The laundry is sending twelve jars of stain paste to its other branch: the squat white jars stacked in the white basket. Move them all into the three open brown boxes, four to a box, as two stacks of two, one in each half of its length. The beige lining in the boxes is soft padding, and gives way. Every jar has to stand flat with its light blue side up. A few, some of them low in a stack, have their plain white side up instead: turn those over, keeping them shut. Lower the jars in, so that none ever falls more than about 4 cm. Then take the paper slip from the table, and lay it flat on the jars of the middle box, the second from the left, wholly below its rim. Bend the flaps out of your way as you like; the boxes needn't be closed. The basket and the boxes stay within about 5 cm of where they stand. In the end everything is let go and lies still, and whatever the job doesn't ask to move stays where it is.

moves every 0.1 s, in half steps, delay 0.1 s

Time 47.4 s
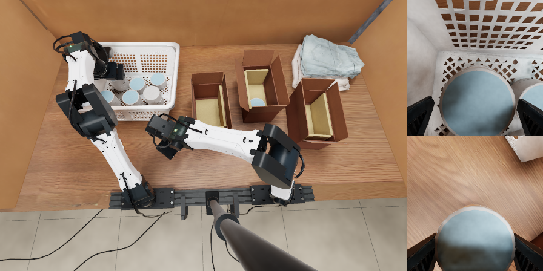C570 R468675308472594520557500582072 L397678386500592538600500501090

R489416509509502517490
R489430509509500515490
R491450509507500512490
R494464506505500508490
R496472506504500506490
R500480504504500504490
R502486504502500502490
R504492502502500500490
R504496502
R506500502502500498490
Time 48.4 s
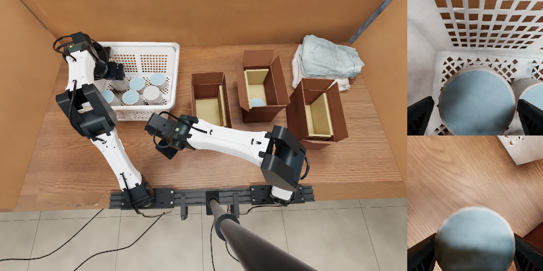C570 R469671307471593520558500582072 L397678386500592538600500501090

R506504502502500496490
R504502502
R502502504
R502500504
R500496506
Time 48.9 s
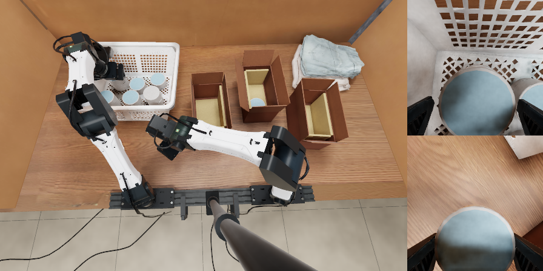C570 R470673306473594520557500582072 L397678386500592538600500501090

R500494506
R500494506
R500494506
R500494506
R500494506
R500494504
R500494504
R498496504
R498496502
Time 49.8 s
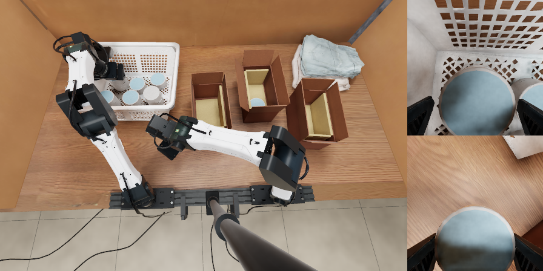C570 R470673307473594520558499582072 L397678386500592538600500501090

R498496502
R498496502
R498496502
R498496502
R498496502
R498496502
R498496502
R500474500 L498492504502500502460
R502452500 L497486508504500502460
R500422500 L497472508504500504460
R490394505503500510490 L499458508506500504460
R490388505505500512490 L501448510506500504460
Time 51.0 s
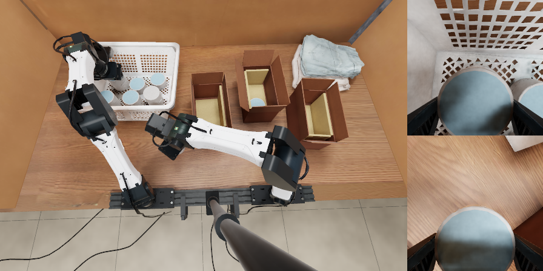C570 R473669306478596518558497582072 L397678386500592538600500501071

R494364502505500514490 L519422513508508503490
R500346500505500514490 L538396521510514505490
R505342510505504516490 L564372526512522505490
R507354518507508518490 L582362528514528505490
R522400533505518514490 L584376522516528505490
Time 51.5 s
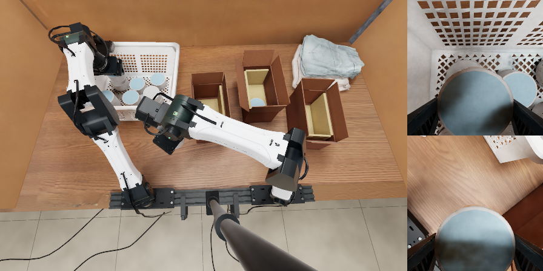C570 R474646305478596519558497582072 L404667385503594534600499494071

R532438552503528510490 L575394517518526505490
R544462561500534504490 L567408505514524503490
R549464565502538504490 L568398499516524505490
R551468567502542506490 L570392503522526504490
R546474559502538506490 L568404499518524503490
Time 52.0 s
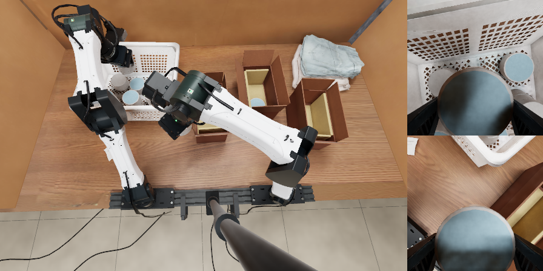C570 R482636314480595523570497571072 L418656386509593535598499478071

R554476558502540506490 L574406491518524503490
R560474558502542506490 L576410495520526503490
R560474552502540506490 L571426489514524501490
R566472552504542506490 L579426476512526501490
R570470549505544508490 L582422472514528501490
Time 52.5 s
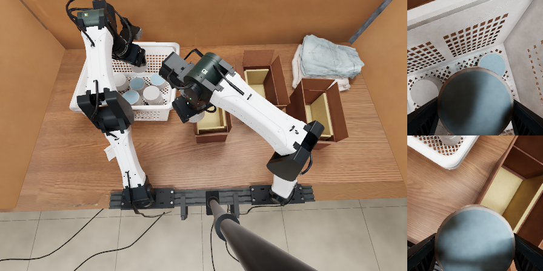C570 R492636326488596526585497552072 L432653385515594532593498463071

R567470541505540508490 L576420473516526501490
R575468539506542506490 L580416468518528499490
R581468534506544506490 L582416464520530499490
R576470529504540506490 L570420467518526499490
R582472528506542506490 L574418463520528499490
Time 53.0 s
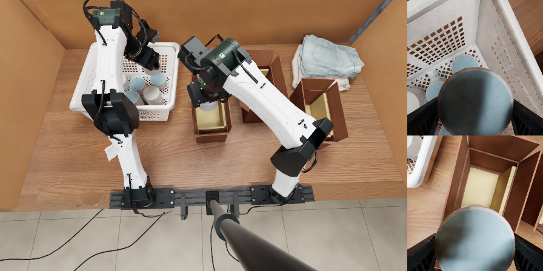C570 R505635335494595529595497530072 L448651381520594528585497447071

R586476526506544504490 L577420458520528497490
R578478521504540504490 L567422459520526497490
R583474518506542504490 L571418457522528496490
R589474516506544504490 L573418451524530496490
R581474510506540504490 L563422453522526496490
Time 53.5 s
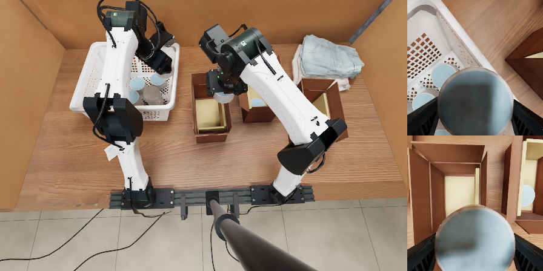C570 R519633341501595531600497505072 L461647375526593526575498433071

R585474508508542503490 L567420449522528494490
R589474506508542505490 L566422447522528494490
R576476503508536503490 L555428452520524495490
R578474501508538503490 L558428448520526495490
R582476498508540503490 L560430444522528494490
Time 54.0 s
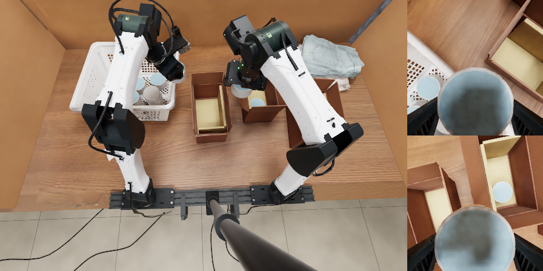C570 R534630345508594533598499480072 L474643366531592525561501421071

R596476495508546503490 L566430435522532494490
R602474493510550501490 L567428429522534492490
R599472487510550501490 L565428427520534493490
R597474483512550501490 L561432426517534491490
R597476479512550501490 L559438424515534491490
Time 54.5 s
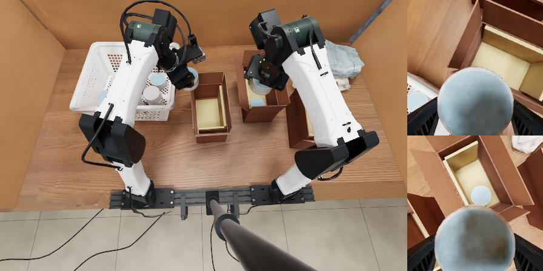C570 R550628345516593532589500455072 L486639356537590523545504411071

R596476475512552501490 L557442420513534491490
R596478473512552501490 L557452420510534493490
R594480469510552501490 L555462420506536494490
R594482463510552499490 L553480428500534496490
R592482461510552499490 L552492434498534496490
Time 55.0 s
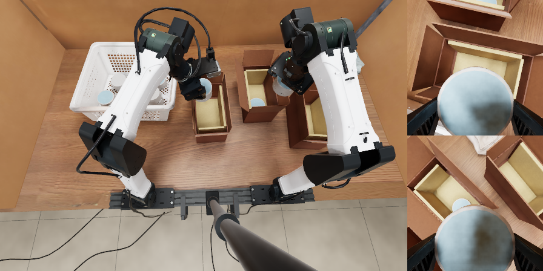C570 R568626342525592530571504430072 L498638343541590514525503403071

R591484457510554497490 L547500449498528496490
R591486455510554497490 L541510459496524496490
R589492452508554497490 L528508476498516496490
R587494450508554497490 L521508488498510496490
R583506450504554496490 L516500495500506496490
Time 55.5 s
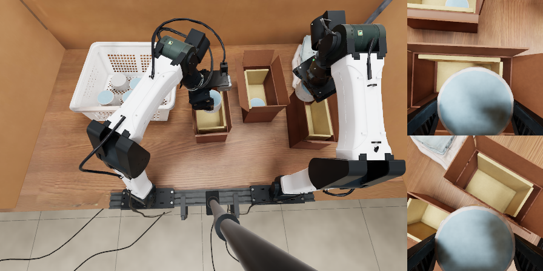C570 R585625336534591523545506411072 L506642336542591503510499401071

R581514452502554494490 L512492493502504496490
R575530457498552494490 L512486493504504494490
R569540461496550494490 L510484493504504494490
R558538470496542494490 L509482491502502494490
R548536477496534494490 L509480491502502494490
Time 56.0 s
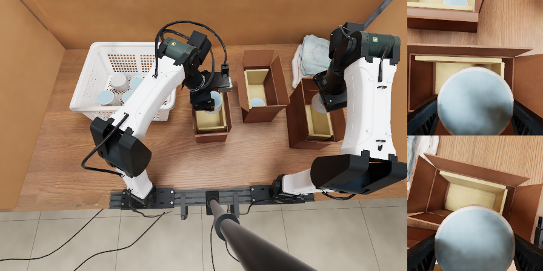C570 R600631327540591507513502401072 L506644336541591502509499400071

R543536483496528494490 L509480491502502494490
R539538485494526496490 L509480491502502496490
R533534488494522496490 L509480491504502496490
R529528488496518496490 L509480491504502494490
R525524488496516496490 L507480491502502496490
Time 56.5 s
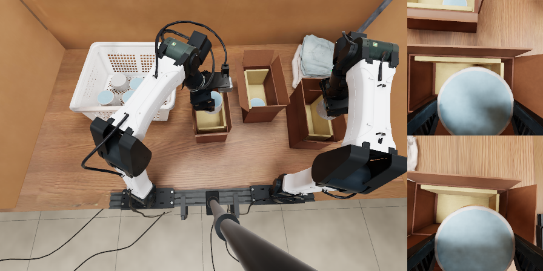C570 R606637326541591500501500400072 L507644336541591502509498400071

R521520488496514496490 L506480494
R520520495496512496490 L508480493504502494490
R518520497498510496490 L508480493504502494490
R518522499498508496490 L505480492504502496490
R516518497496508496490 L505480492502502496490
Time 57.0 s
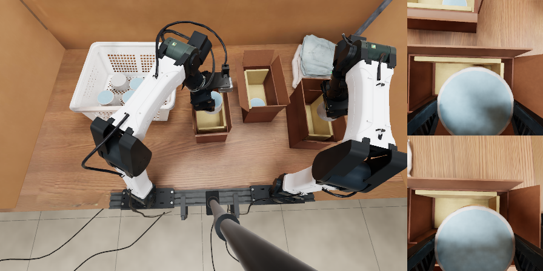C570 R607640326541591498496499400072 L507644336541591502509498400071

R516514495496506496490 L506480494502502494490
R514510493496506496490 L506480494504502494490
R513506491498506494490 L508480493504502496490
R511506491498506496490 L505480492
R511506491498506496490 L506480494504502496490
R511506491498506496490 L506480494504502496490
R511506491498506496490 L506480494504502496490
R512506493498506496490 L506480494504502496490
R512506493498506496490 L506480494504502496490
R512506493498506496490 L506480494504502496490
R512506493498506496490 L506480494
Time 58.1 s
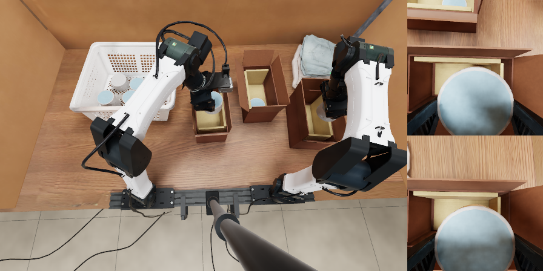C570 R608641326541591497496499400072 L507644336541591502508498400071

R511506491498506496490 L504480496
R510504493498504496490 L502482496
R506502496 L502482498
R504502498 L502482498
R504502498 L502482498
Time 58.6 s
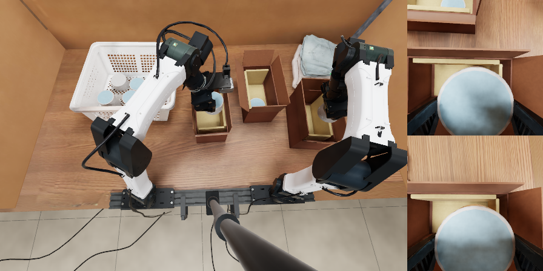C570 R609642326542591496494498400072 L507644336542591502508498400071

R504502498 L502482498
R504502498 L500482498
R502502498 L500482498
R502502498 L500482498
L500482498
L500482498
L500482498
L500484500
L500488500
L502492502
L502494502
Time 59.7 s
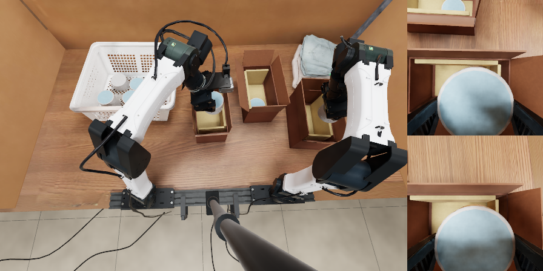C570 R609642325543590495494498400072 L507643335543590502508499400071

L500496502
L500494504
L500494504
L502496504
L502496504
L500496504
L500496504
L500496504
L500496504
R502520500 L500516502
R504540498 L500536498
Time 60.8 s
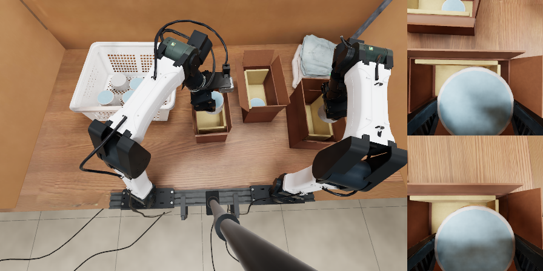C570 R609643326543590495493498400072 L507642335543590503508499400071

R501560492 L497568492
R501566490500496500490 L493594482492500503490
R499568490 L493608482490500505490
R497564488 L493608482490500505490
R497562490 L493604484492500505490
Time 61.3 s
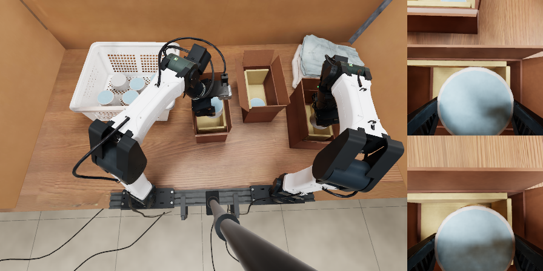C570 R610659326543590494493497400072 L508654336545589505507502400071

R497562492 L493602484492500503490
R498562494 L493604484492500505490
R498558494 L493600482492500505490
R500542494498498502490 L493584482490500507490
R502538494496498504490 L495580480489500509490
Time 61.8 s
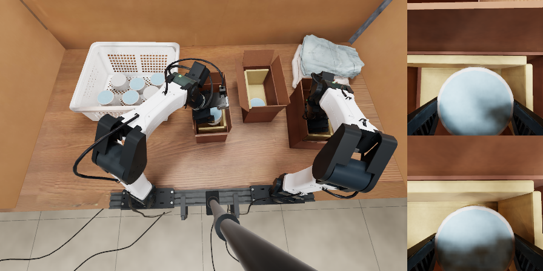C570 R610674325543590496493499400072 L508669336546589507507504400071

R504538498498496506490 L499580484489500511490
R502538498499496508490 L497586484487498513490
R498530496497496508490 L491582483485498513490
R496524498497494508490 L487578483487496513490
R496522502499494508490 L489572485489496513490
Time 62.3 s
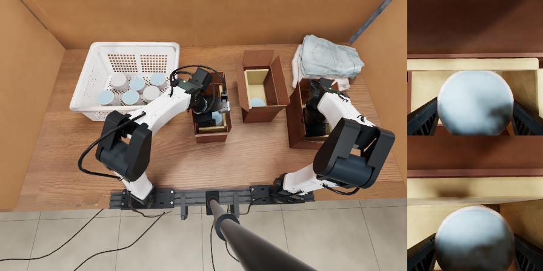C570 R612681324542590496492499400072 L510675335546589506505504400071

R496522502499496508490 L489572485487496513490
R496524500499496508490 L489574483487496515490
R494518500499496508490 L487570485487496515490
R496518500499496508490 L485570483487496515490
R496518500499496508490 L485576483487496515490
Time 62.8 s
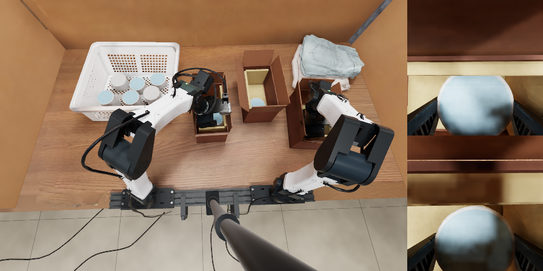C570 R613684324541591495492498400072 L511677336545589507505505400071

R494516500499496508490 L485576483487496515490
R492512501499496508490 L483576481485496517490
R492506503500496506490 L479576479485496517490
R494506502500496506490 L479574479485496517490
R494506502500496506490 L479576479485496517490
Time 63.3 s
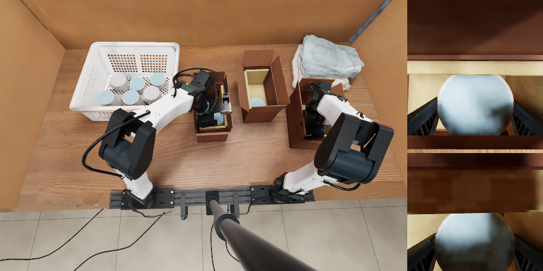C570 R613685324540592495492498400072 L512677336546588507505506400071

R494504502500496506490 L479576479485496517490
R492504503500496506490 L479574479485496517490
R492504503500496506490 L479576479485496517490
R492504503500496506490 L479576479485496517490
R494504502500496504490 L479574479485496517490
R494504502500496504490 L479576479485496517490
R494502500 L479576479485496517490
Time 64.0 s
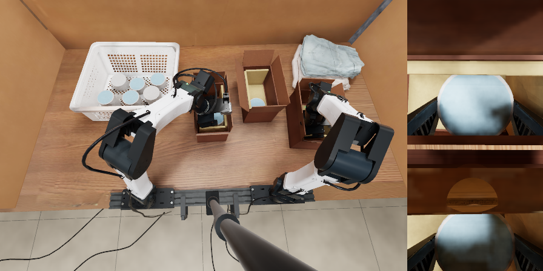C570 R613686324539592495493498400072 L512677336546588507505506400071

R494502502 L479574479485496517490
R494502502 L479576479485496517490
R496502502 L479576479485496517490
R496502502 L479574479485496517490
R496500502 L479576479485496517490
R494500502 L479574479485496517490
R496500502 L479574479485496517490
R496500502 L479576479485496517490
R496500502 L479576479485496517490
R500500500500500500490 L500500500500500500490
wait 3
R498500502500498502490
R496500504500496504490
R496500504
R498500504
R498500504
R498500504
R498500504
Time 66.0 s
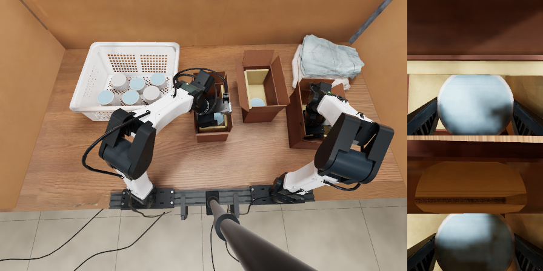C570 R612686324538592496494498400072 L512677336546588507505506400071

R498500504
R498500504
R498498504
hold
R500498504
R502498504
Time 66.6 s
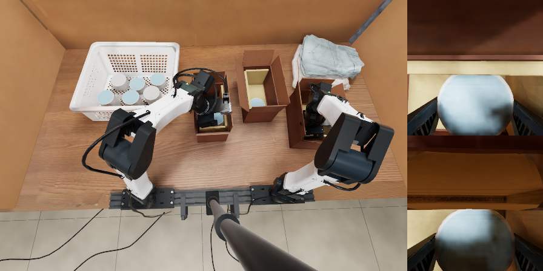C570 R612686324537593496495498400072 L512677336546588507505506400071

R502498504
R500498504
R503488510504500498514 L502472506502498498490
R505480516508500495508 L505444510504498494490
R507476520510500495506 L507428516505498492490
R506450524512500493500 L499426510505496488490
R502426528515500489500 L488432499501496488490
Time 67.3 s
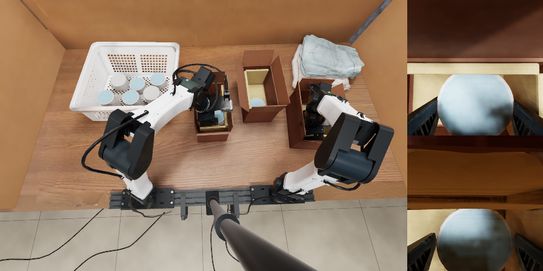C570 R612686324537593496495498400080 L513672337546588507505505400071

R498402526515500487500 L483462489499496488490
R493388519513502485500 L479490491499496490490
R495408518513502485500 L481506491497498492490
R497408514513502487500 L481536481492498499490
R498404506509502491500 L485552485490498503490
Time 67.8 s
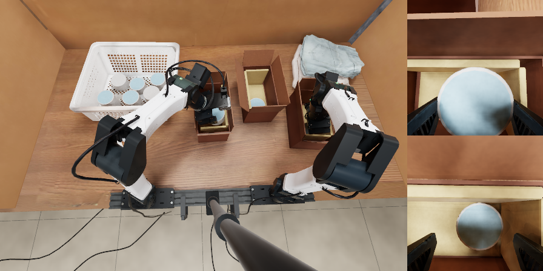C570 R611672326541591499495501400079 L511668335551586508507505400071

R499398508509502491500 L485558485490498505490
R501390512513502491500 L487556487488498507490
R499390508511502491500 L489558487489498509490
R498400506512502493500 L489556489489498509490
R498404506512502493512 L487560489489498511490
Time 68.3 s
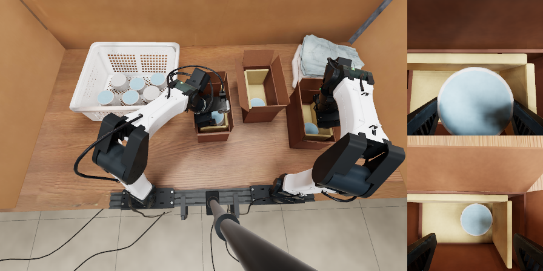C570 R611656325542591498495500400079 L511673335550586507507504400071

R498408504508502493512 L489562489489498513490
R498430506508502493506 L489556487489498511490
R501452508508500493500 L491562485489498515490
R498470504 L493566486489498519490
R496474504 L495570486489498519490
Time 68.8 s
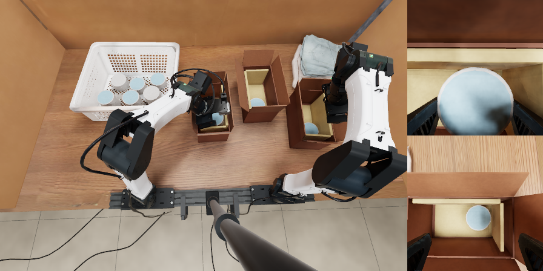C570 R611644326543590500495503400090 L511678335547588505506503400071

R498480504 L493564488491498519490
R496492502498500498500 L492544495495496512490
R496502498494500498500 L490532495497496510490
R496506500 L490528495496496506490
R496508498494500498500 L489526493494498506490
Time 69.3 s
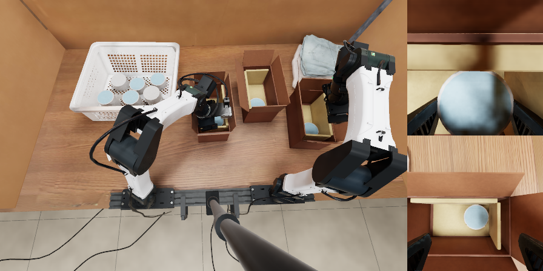C570 R611643325543590498495501400090 L512684335542591504506502400071

R496510496494500500500 L489528491492498507490
R494516494492500501500 L489528489492498507490
R493518492490500501500 L489528489492498507490
R493516492490500501500 L489528489492498507490
R493514492492500501500 L489528489492498507490
